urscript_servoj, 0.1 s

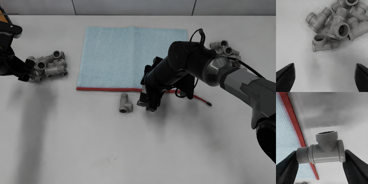R joints 32 123 -86 25 45 111, 369 -15 58, 8 39 -92, -99 14 -2, 56. L joints 3 104 -70 0 42 17, 406 322 101, 29 1 -96, -23 -97 -8, 77. Camera 38 -5 703, 46 1 -89, 2 -100 0
servoj([0.5602, 2.1540, -1.4948, 0.4354, 0.7891, 1.9458]) # right
rq_move(112) # right
servoj([0.0453, 1.8136, -1.2242, -0.0083, 0.7343, 0.2964]) # left
rq_move(58) # left

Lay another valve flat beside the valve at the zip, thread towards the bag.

servoj([0.5654, 2.1398, -1.4849, 0.4497, 0.7925, 1.9480]) # right
rq_move(217) # right
rq_move(55) # left
